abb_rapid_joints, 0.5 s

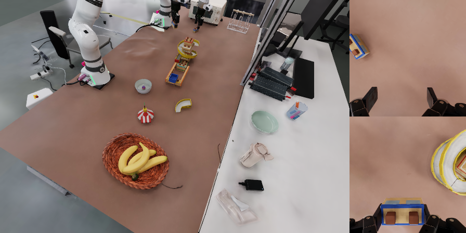R joints 62 32 3 -79 -1 110 24, 291 120 235, 1 0 -100, 67 -74 0, 64. L joints -35 -5 19 -148 3 134 -57, 392 430 133, -13 4 -99, 63 -77 -11, 81. Camera 851 -1151 851, -20 55 -81, 90 43 7
T_ROB_R: MoveAbsJ [62.2,31.7,3.3,-79.0,-1.3,110.3,23.9], vmax, fine, tool0;
T_ROB_R: g_MoveTo 63.9;
T_ROB_L: MoveAbsJ [-34.6,-5.5,18.7,-147.7,3.4,134.5,-56.5], vmax, fine, tool0;
T_ROB_L: g_MoveTo 81.3;

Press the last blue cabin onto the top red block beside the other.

T_ROB_R: MoveAbsJ [59.6,32.3,1.6,-74.8,-0.2,106.5,25.3], vmax, fine, tool0;
T_ROB_R: g_MoveTo 23.6;
T_ROB_L: MoveAbsJ [-31.7,-6.1,21.7,-150.4,5.5,135.6,-42.7], vmax, fine, tool0;
T_ROB_L: g_MoveTo 81.1;
